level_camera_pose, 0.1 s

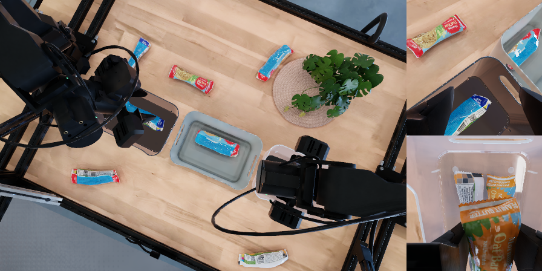R 204 616 -41, 3 100 0, 40 -1 92, 27. L -123 564 123, 63 77 4, 39 -27 -88, 58. Camera 697, 0 99 10, 100 0 0
R551654240503600500540499592027 L469641281563577504539473412058

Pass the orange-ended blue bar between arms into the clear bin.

R551661240504600499540500592000 L467642287555583506548475416058
